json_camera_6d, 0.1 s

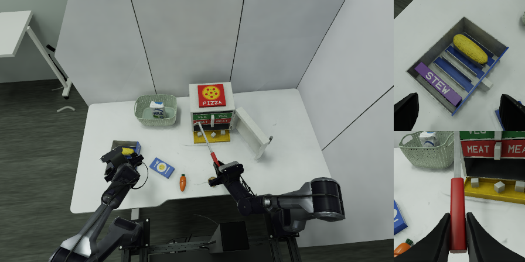R 84 138 925, -43 -53 73, 90 -29 33, 14. L -296 134 913, -35 -5 94, 80 -53 27, 78. Camera 1038, -2 -48 -88
{"right": {"position": [0.084, 0.138, 0.925], "rotation": [-0.035, -0.799, -0.600, 0.900, -0.286, 0.329], "gripper": 0.014}, "left": {"position": [-0.296, 0.134, 0.913], "rotation": [-0.481, -0.848, -0.221, 0.804, -0.527, 0.273], "gripper": 0.078}}

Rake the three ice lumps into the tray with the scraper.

{"right": {"position": [0.090, 0.099, 0.860], "rotation": [0.117, -0.692, -0.712, 0.798, -0.361, 0.482], "gripper": 0.000}, "left": {"position": [-0.296, 0.134, 0.913], "rotation": [-0.480, -0.849, -0.221, 0.805, -0.527, 0.274], "gripper": 0.079}}
